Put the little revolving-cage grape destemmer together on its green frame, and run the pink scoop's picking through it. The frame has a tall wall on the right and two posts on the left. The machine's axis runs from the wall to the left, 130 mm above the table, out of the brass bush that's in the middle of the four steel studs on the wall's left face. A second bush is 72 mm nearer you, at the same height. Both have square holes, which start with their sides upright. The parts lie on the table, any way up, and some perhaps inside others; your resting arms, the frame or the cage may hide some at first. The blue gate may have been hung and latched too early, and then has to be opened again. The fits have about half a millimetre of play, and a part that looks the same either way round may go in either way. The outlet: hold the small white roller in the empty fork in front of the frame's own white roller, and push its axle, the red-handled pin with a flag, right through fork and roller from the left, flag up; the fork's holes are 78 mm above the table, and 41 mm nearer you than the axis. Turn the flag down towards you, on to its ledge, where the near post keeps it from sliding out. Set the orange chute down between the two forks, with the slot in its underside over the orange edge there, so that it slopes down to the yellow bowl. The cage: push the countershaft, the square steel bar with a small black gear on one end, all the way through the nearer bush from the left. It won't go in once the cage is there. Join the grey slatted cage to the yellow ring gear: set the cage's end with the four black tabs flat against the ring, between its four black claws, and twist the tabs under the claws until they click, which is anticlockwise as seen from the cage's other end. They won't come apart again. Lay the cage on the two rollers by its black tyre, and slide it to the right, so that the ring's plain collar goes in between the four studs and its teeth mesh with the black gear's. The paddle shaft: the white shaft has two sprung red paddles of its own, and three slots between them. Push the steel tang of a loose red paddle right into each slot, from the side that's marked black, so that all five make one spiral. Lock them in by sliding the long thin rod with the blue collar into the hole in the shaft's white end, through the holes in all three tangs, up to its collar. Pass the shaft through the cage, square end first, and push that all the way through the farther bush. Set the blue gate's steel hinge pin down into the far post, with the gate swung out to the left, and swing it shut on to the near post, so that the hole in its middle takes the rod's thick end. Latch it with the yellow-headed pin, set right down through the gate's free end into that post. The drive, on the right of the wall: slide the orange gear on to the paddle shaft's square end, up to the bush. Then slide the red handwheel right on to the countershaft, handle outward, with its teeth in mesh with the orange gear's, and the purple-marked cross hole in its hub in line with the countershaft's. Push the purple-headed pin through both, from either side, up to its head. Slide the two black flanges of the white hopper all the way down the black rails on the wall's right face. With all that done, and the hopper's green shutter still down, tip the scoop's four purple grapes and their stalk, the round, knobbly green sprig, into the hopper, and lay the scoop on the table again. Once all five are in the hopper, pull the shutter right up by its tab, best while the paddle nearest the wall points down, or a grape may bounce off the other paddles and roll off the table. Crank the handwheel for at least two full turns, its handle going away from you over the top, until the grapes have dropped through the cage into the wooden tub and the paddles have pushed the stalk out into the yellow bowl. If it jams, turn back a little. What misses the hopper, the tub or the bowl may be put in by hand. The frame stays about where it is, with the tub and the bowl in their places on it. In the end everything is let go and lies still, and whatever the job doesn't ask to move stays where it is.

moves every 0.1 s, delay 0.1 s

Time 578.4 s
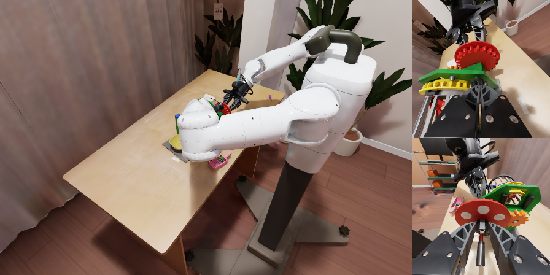C545 R519685484440550437428500569022e626611521 L507683470524567570560546435000e494603355

R500500500
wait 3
R500500500500500500540
R500500500500500500540 L500500501
R507494507500500500540 L493500494
R515489514500500500526 L487500487
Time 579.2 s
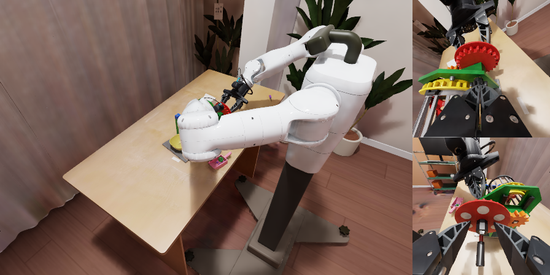C545 R520684484440550437428500569055e627610521 L507683470525567570560546435000e494602354

R520488522502499499512 L481495478497496501500
R523490524504498499505 L481488473494494502500
R519492522504499499500 L486486477495495502500
R520500522506497497500 L486486478496494502500
R524506523509494496500 L485486474495494503500
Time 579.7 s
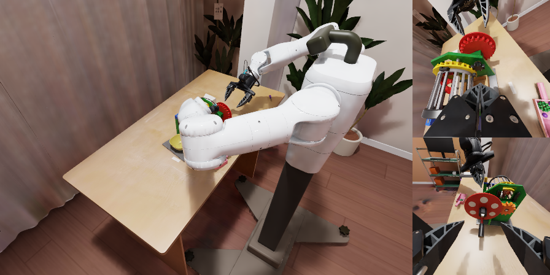C545 R531680495444555438425497566075e635606520 L498679457518573566564542436000e497598343

R524508526510494496500 L484485473494494503500
R525509526510494496500 L482486475495495504500
R525509526511494495500 L480487475496496505500e511500477
R525509525510494495500 L480489475496497506500e511502478
R525508525510494496500 L478490477497498507500
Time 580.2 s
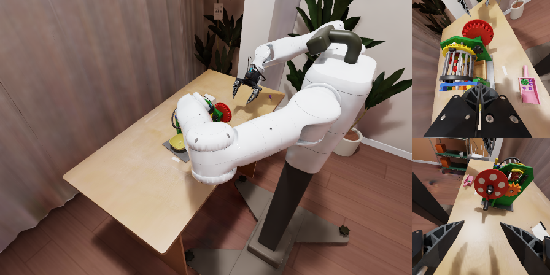C545 R543684508456570443417492555075e639605519 L489673443507580559566541437000e502596332

R526510526511494496500e510502497 L476492477497499508500
R525509525510495496500e509503497 L475492477497499508500
R524508524509495496500 L476494477498500508500
R526509525510494495500 L474494477498501509500
R525508525510494495500 L474496476497501509500
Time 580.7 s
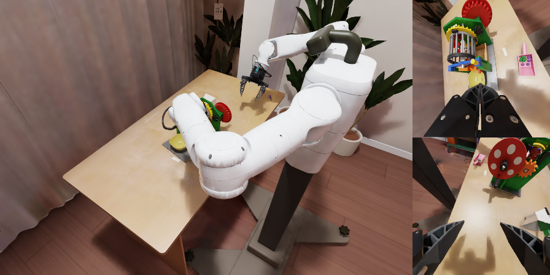C545 R556689521468583454410489543075e643604518 L477670431494583555558547434000e507596324

R525508525510494496500 L473495477498501510500
R526509526510494496500 L472495476498501510500
R526509525510494495500 L473496476498500509500
R526509524510494495500 L473495476498500509500
R526509525510494495500 L473495475497500509500
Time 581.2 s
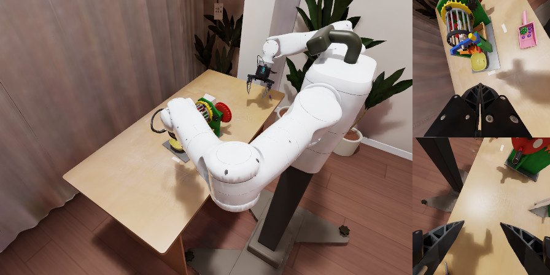C545 R568693533478591465406489531075e646604517 L465668420482584552548553430000e512596318

R526509525510494495500 L473495476497500509500
R526508524510494496500 L484497487499500505500
R526508524510494496500 L494499496
R526509524510494495500 L498500499
R525509524510494495500 L498500499
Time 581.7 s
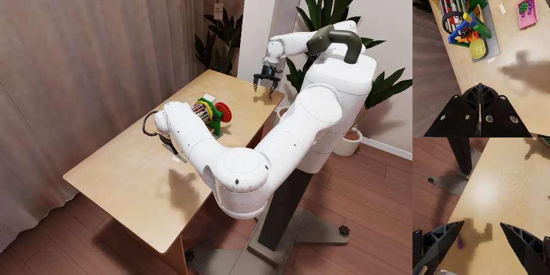C545 R582697547490598483402492516075e649603516 L458666413475583550542555428000e515597315

R526509524510494496500 L498500499
R525508522509495496500
R517506513505497497500
R513505510504497498500
R513505511505497497500
